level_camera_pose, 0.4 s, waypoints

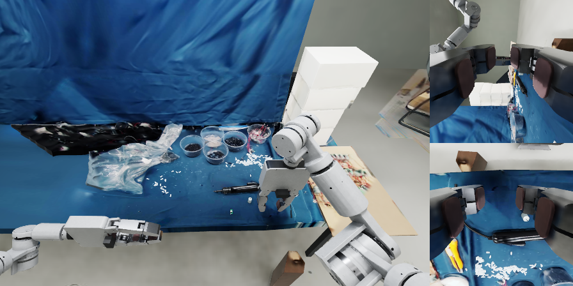R 252 783 428, -1 100 1, -100 -1 0, 64. L -176 715 288, 100 1 0, -1 100 0, 36. Base. Camera 864, 2 70 72, 100 -2 0
R563696357499600501400499500064 L456679322600501500499600500036 B500500500

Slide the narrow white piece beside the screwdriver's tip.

R563696357499600501400499500063 B519505500
